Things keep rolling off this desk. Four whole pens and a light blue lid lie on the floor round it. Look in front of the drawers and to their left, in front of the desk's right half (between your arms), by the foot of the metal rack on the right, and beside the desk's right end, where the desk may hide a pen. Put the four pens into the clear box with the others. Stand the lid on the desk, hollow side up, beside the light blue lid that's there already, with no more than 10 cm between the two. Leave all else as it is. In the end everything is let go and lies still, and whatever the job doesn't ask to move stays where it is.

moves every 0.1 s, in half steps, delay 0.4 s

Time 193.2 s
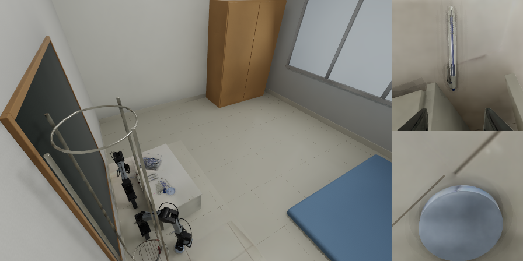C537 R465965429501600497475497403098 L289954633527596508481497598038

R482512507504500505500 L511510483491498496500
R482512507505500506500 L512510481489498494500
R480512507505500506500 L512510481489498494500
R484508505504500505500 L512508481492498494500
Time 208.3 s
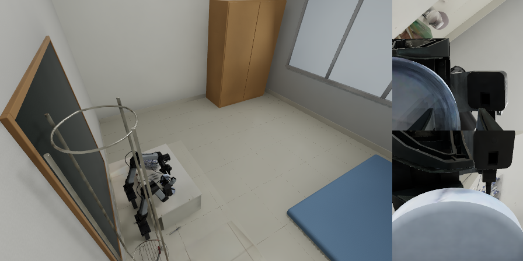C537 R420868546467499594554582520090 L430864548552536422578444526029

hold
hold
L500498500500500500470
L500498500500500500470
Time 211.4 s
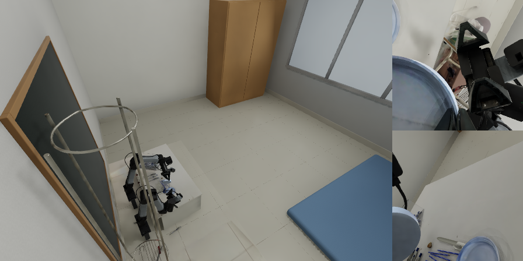C537 R452883508524517596562573471091 L432869533537559428549422461004

R522668356425538513491 L526554452592592429496
R493682377417518520491 L532554451591590431496
R478682393414502520491 L536552449589590429496
R463674414417480517491 L537556445578580434496
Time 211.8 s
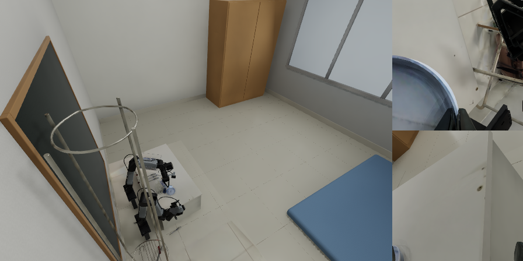C537 R465897484555536575548560436077 L431875518528575440498438421004

R451670425419466517491 L539560442569572439496
R446654439433456509491 L521584453550552460496
R445640450446452502491 L507606465537536478496
R428622463468462503491 L500614490525516494496
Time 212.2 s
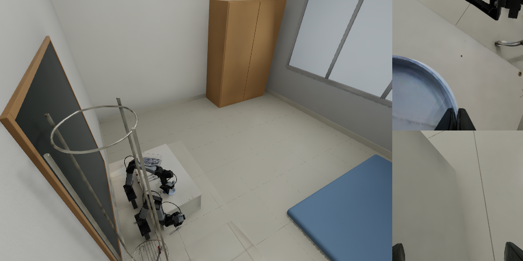C537 R464922468555566552539534415064 L432882503527585456444477420004

R415606476484472505491 L500616510519504502496
R413584489494484511491 L501596521515498504496
R410570499501490518491 L499578522514498505496
R436544504503494515494 L504556521512498501496
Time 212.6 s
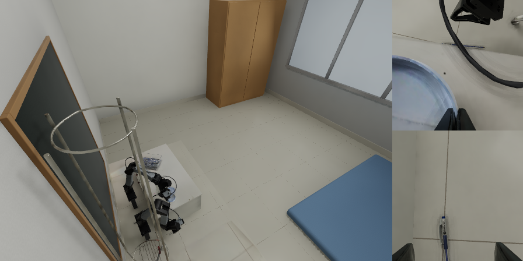C537 R455945461542581541555514417051 L429893493528589463423497436004

R459526504503496510500 L505544519510498500496
R475514503504498505500 L508538519510496500528
R479512504504498505500 L507536518510496500528
R476514505505500506500 L507536518510496500521
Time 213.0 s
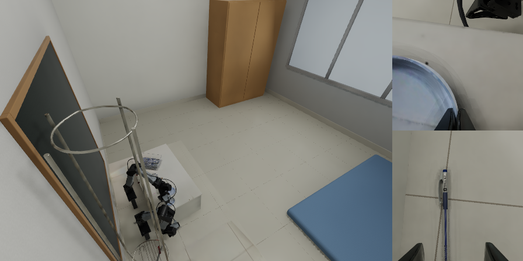C537 R444955459534585541558515420039 L427902494524591465423495436004

R475514506504500508500 L507536518510496500500
R478512506504500508500 L503532515510498500500
R486506505504500505500 L502522511507498500500
R492502504 L502506507
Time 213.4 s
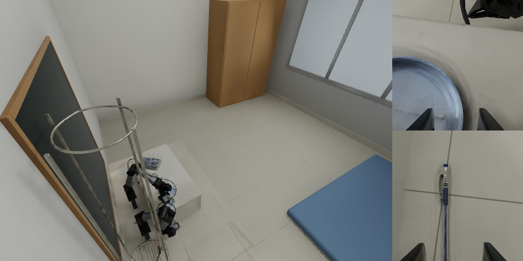C537 R444956459535585540559513421039 L427903494524591466423496436031

R492502504 L489490514508488506500
R492502504 L473478522513478515500
R495500504 L444456520515456524500
L425430516515436527500
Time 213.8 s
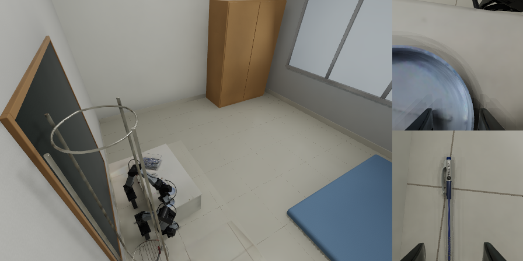C537 R442957459533585541559515420039 L428907496524592470424499435031

L384414497512424527500
L353412486508416526500
L321432481505412529500
L308452484504410531500
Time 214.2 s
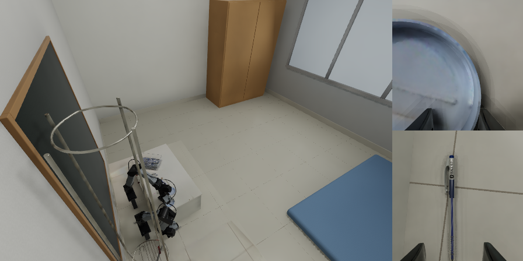C537 R442957459532585542559517421039 L423905499520596480434498425031

L311470484500412530500
L316478481497414528500
L328488475492418527500
L338494465489420524500
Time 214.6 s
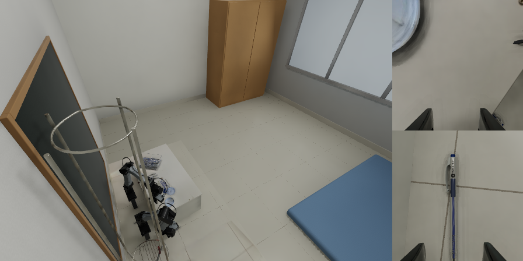C537 R442957459532585542559517421039 L396893491515598488467493406031

L348510455482422527500
L354520444477424530500
L363530429472424537505
L371534412468424541505
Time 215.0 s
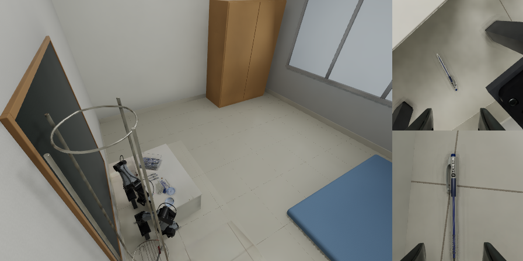C537 R441957459532585542559517421039 L373892485508599488494488401031

L381546392465430546500
L388554377462436549500
L414590389472450537500
L437614402478464519500
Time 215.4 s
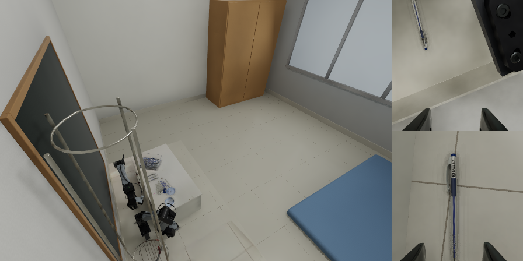C537 R441957459532585542559517421039 L349898477498598480524481405036

L480646460499476494500
L513664510517486475500
L554644541524494455500
L575618550525502441500
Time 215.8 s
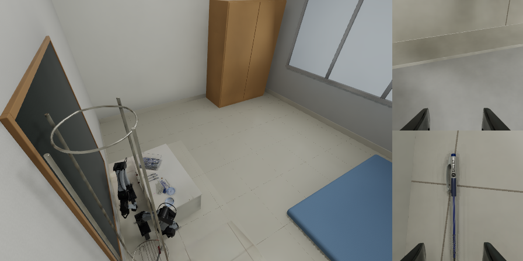C537 R441957459532585542559517421039 L333914464487595471546480414036

L589580548524512433500
L597562551526520429500
L579556558528522443500
L558556559529522459500
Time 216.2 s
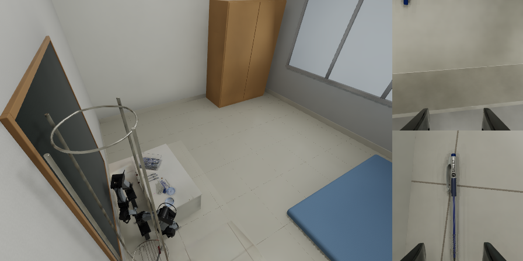C537 R441957459532585542559517421039 L337943473504599489546488412036

L535542557527518475500
L522528554525512487500
L515510534516508492500
L511502521510504493500
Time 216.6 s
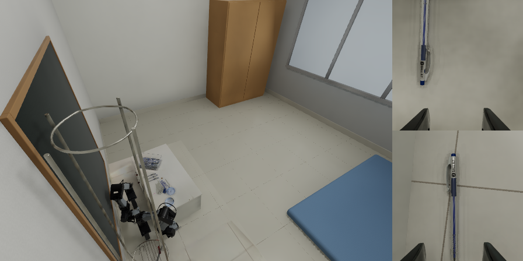C537 R441957459532585542559517421039 L346953482526597501535491407036

L509498512508502493500
L509498512508500493500
L507498513509500494500
L507498518509500494500
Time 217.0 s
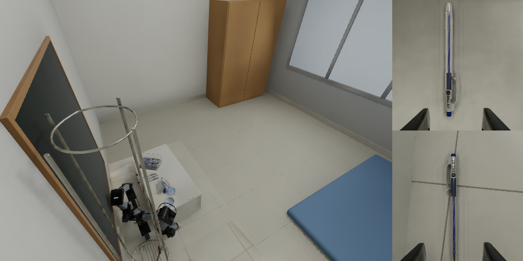C537 R441957459532585542559517421039 L347957487529595506530497405036

L505498519508500496500
L502498517507500498500
L502498514506500499500
L499498512
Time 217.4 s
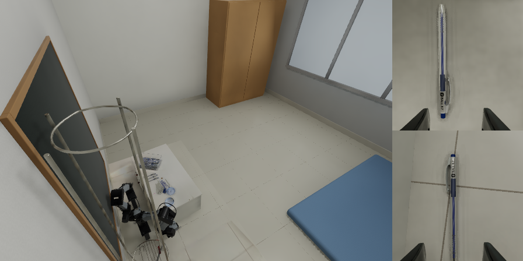C537 R442957459532585542559517421039 L348957485531595505530496405036

L500500507
L499500504
hold
hold
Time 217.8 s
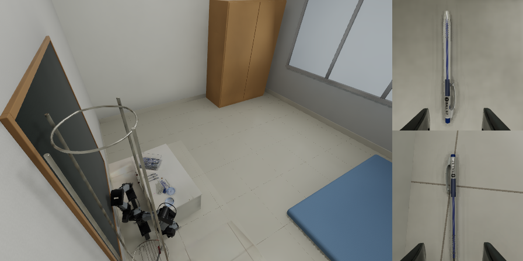C537 R442957459532585542559517421039 L348957487532594508530498405036

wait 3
R539508505498508483500 L520516450478506493500
R581514509494516468500 L541530403455510486500
R549560528498510483500 L543566440470508490500
R499604544500502507500 L539590485489504494500
R479614537501498516500 L526592522504500498500
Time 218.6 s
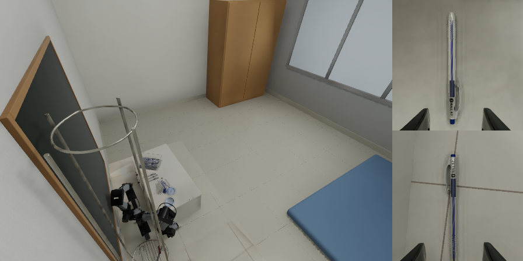C537 R443957459533585541558516420039 L348957487533594508529498404036

R481604525500498513500 L517584538512496501500
R487574510498500509500 L511556518506496499500
R492554504 L510538497500498500500
R492532501 L508518486
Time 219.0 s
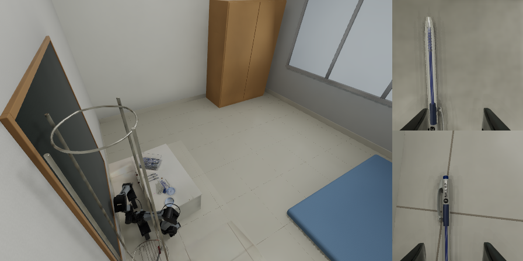C537 R447969465536583542558515420039 L353971488534594505528495404036

R489524502 L508508483494498498500
R487518500 L507504485494498498500
R487518500 L507502485494498498500
R486518499 L507502485494498498500
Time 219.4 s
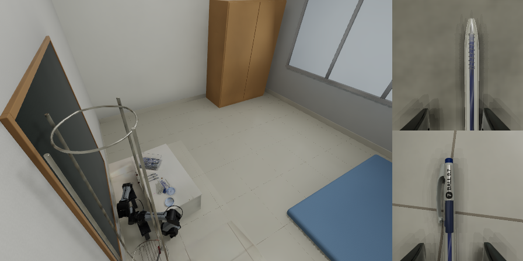C537 R447977467534584543558517421039 L354979493533594511529501404036

R487518500 L507502485494498498500
R487514500 L507502488
R493508500 L506502492
R493508500 L502500497
R493508500
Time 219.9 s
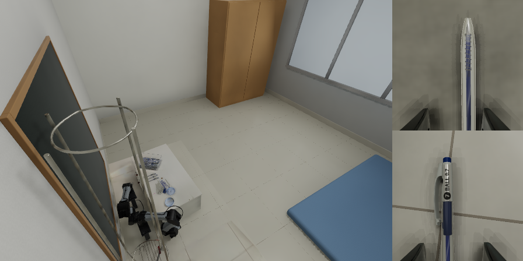C537 R446978467534584542558517420039 L354979492533594510529500404036

R493506500499500504462 L500500500500500500464
R491506498499500504462 L500500500500500500464
R490504500499500504484 L499500502500500500484
R492502501500500503494 L499500502500500500493
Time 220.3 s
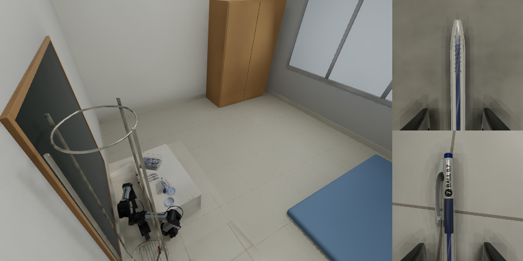C537 R446979467534584542558516420028 L355979491534594509529498404026

R492502501500500503494 L499500502500500500493
R493502500500500503494 L499500502501500498493
R493502500
R493502500
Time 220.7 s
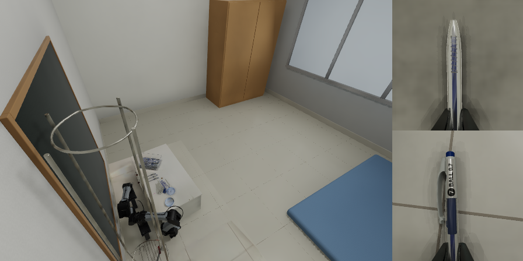C537 R446979467534584542558516420007 L355980491534594509529498404007

R493502500
R493502500
R493502500
R493502500
R494502501
R496502499
R496502499
hold
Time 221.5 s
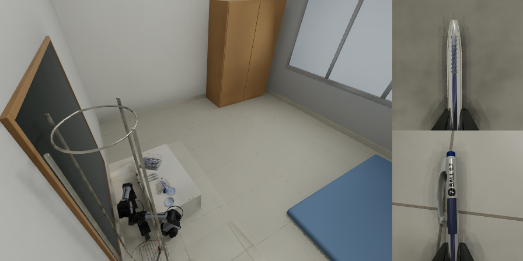C537 R446979467534584542558516420007 L355979491534594509530498405007

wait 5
R472504501502500517494 L495490526513496500493
R445506503504500531494 L490478550527492498493
R437486507508502542494 L475464559532488504493
R434466510512504550494 L465450549530486507493
R470434510516508542494 L450432520518480516493
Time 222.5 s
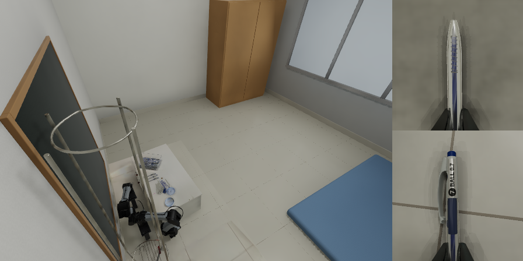C537 R446979467534584542558516420007 L355979491535593509530498405007

R523404510518510526494 L432420506513474525493
R580380511520512507494 L415400513515466537493
R606366516522510494494 L405384526517460543493
R604364522523508493494 L411364525517460543493
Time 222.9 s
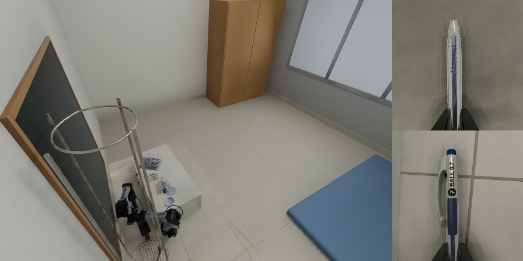C537 R434977469514588546552533421007 L351975498533591524534512407007

R592366525522508494494 L420352522516462542493
R584364529522506494494 L440344520517470533493
R585360530520504490494 L455340523521476529493
R583354536517502488494 L474336528517486521493
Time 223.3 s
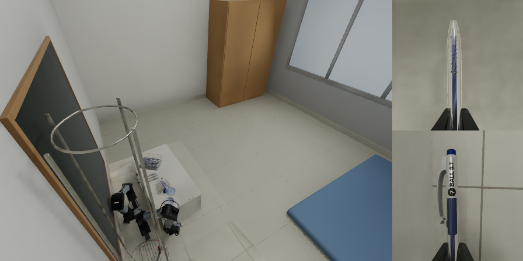C537 R444960469512586550546539421007 L341959495516595529544519412007

R580352541515500487494 L489334524512494514493
R574350549515498487494 L508338526506498509493
R569350548514496485494 L521346536507504508493
R562348554514494485494 L535358557510502503493
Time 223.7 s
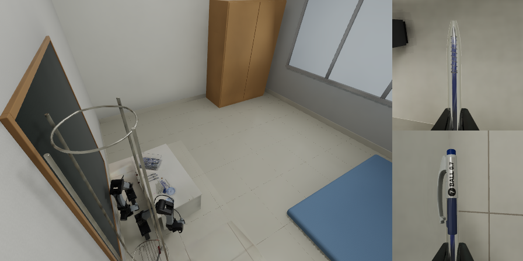C537 R453943471514583554543544421007 L336935493503595530549525417007

R555344560512492484494 L548364569513500500493
R545344572513488483494 L556374585516486499493
R537344581512484481494 L560380593516476499493
R523352595512480484494 L560394613523458500493
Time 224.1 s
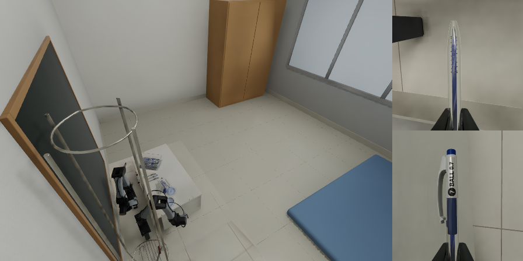C537 R460926476514581556544546423007 L340912492502597525551521416007

R513360605512476484494 L557404626527446501493
R498374614511474486494 L553416641530430503493
R487384619511472488494 L551422647530418503493
R481394621511470488494 L542430653528410503493
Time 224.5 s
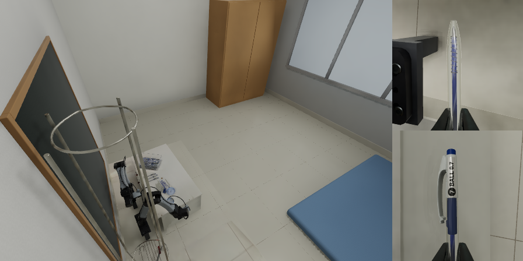C537 R463907488511580559552546428007 L353893505499595531568523431007

R478398621511470488494 L535438652526406502493
R473404621513470487494 L524448654522404501493
R468410621513470487494 L519454653518404496493
R464416623511470486494 L514458657514404491493
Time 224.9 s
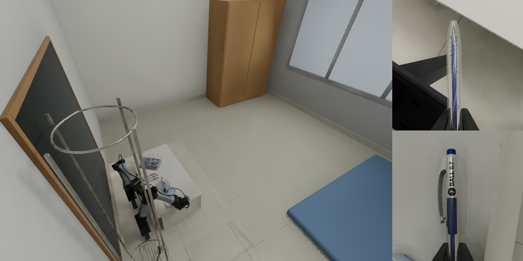C537 R458897505499580560562547437007 L364883528481590538593529477007

R461422624511470486494 L513462658514404485493
R461430624511470486494 L509468660513406480493
R459438620510472487494 L508474662514410475493
R457442618511472486494 L504482666515416471493
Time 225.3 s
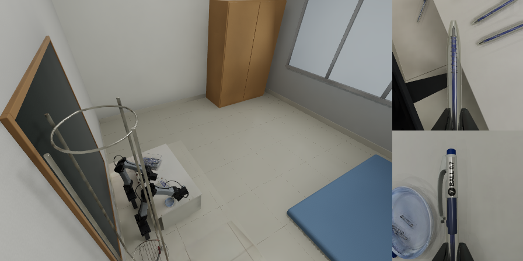C537 R449890522488580559572548450007 L369877555462588529590527535007

R456440620512474484494 L506490673515420467493
R455436622515474481494 L503502674518426466493
R458434621517476481494 L502514672518432466493
R464436611520480480494 L497530656516444472493
